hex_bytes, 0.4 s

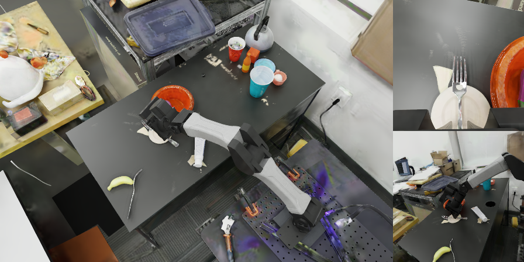R -130 1050 529, -50 79 35, 57 0 82, 22. Camera 1071, 1 89 46, 100 -1 0

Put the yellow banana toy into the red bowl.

9026C05AD9228B76A9951
